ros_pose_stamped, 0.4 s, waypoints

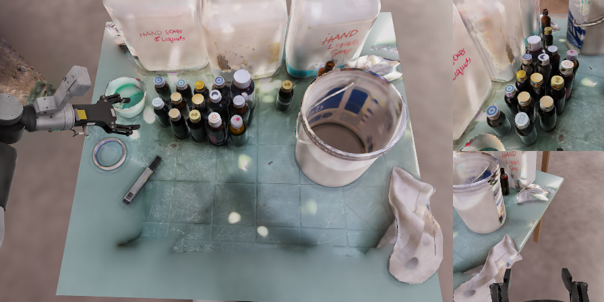R 259 -535 275, 71 39 -59, 47 -88 -1, 70. L 515 310 133, 35 -68 -65, -92 -38 -9, 70. Camera 149 7 853, 35 8 -94, 2 -100 -8
right_pose: {position: {x: 0.2593, y: -0.5349, z: 0.2750}, orientation: {x: -0.865, y: -0.215, z: -0.438, w: 0.115}}
right_gripper: {position: 0.0704}
left_pose: {position: {x: 0.5152, y: 0.3104, z: 0.1335}, orientation: {x: 0.744, y: -0.519, z: 0.372, w: 0.196}}
left_gripper: {position: 0.0704}

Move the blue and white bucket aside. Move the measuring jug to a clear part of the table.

left_pose: {position: {x: 0.5303, y: 0.3119, z: 0.1265}, orientation: {x: 0.725, y: -0.582, z: 0.336, w: 0.154}}
